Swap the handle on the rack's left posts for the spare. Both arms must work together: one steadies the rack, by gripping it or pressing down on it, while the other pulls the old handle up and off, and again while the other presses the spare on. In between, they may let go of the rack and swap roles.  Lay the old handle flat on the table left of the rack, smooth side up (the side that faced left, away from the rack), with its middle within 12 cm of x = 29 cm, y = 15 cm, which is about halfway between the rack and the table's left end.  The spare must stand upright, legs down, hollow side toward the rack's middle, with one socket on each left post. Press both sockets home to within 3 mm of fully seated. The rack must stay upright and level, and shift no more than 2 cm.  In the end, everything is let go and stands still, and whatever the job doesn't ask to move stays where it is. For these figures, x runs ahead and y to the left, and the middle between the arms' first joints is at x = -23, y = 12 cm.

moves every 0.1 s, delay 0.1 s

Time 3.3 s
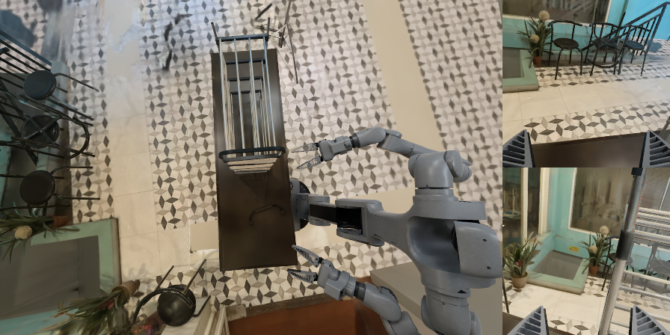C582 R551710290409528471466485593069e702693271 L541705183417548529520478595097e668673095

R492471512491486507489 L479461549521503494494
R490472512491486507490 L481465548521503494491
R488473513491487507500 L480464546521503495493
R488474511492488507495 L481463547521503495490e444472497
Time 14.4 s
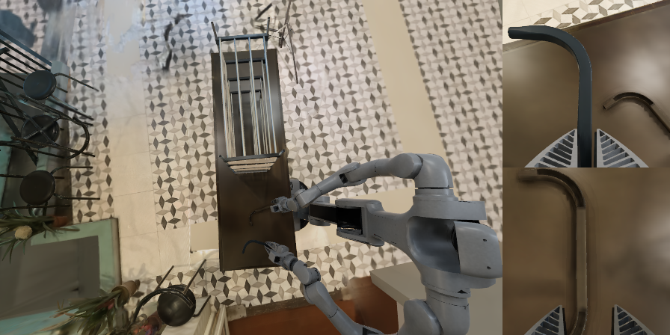C582 R539831227471595490468500595041e631719263 L522789170452586515528499596013e613682099

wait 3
R497510497
R495519494
R493524495501500500495
R492524496501499500495
R491521497500500500495
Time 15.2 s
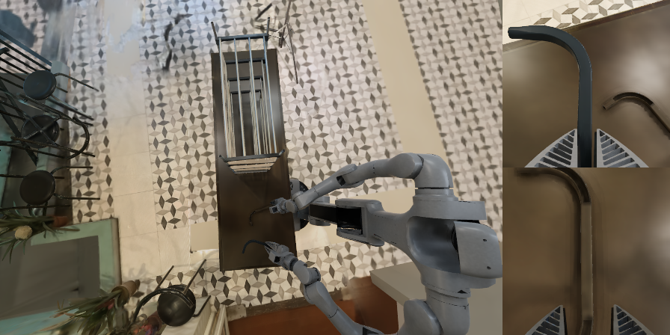C582 R538839224471595490467500595038e627718261 L522789170452586515528499596013e613682099

R490520499
R492515498
R494510499
R497505499
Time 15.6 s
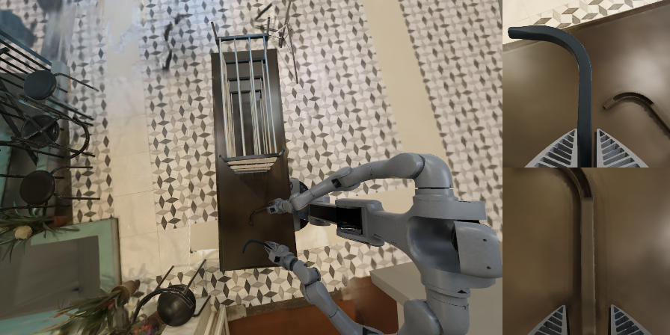C582 R535846223471595490468500595035e621717258 L522789170452586515528499596013e613682099

R499502500
hold
hold
hold
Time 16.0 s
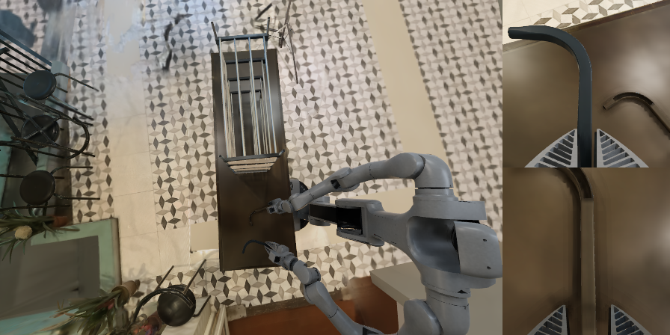C582 R535847223471595490468500595035e620716257 L522789170452586515528499596013e613682099

R500500500500500500465
R500500500500500500465
R500500500500500500485
R500500500500500500488
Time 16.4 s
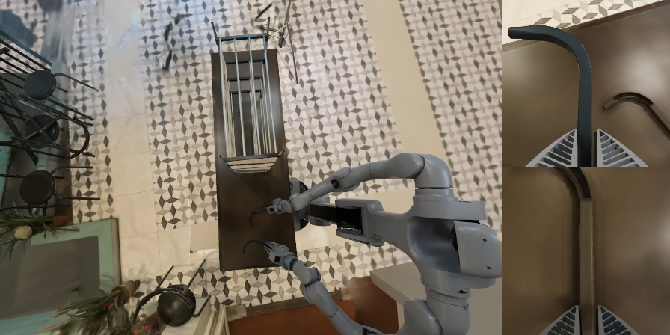C582 R535847223471595490468500595013e620716257 L522789170452586515528499596013e613682099

R500500500500500500488
R500500500500500500488
R500486502500499501490
R500473503500497501490
R507459512500494504490
R509447516499491507490
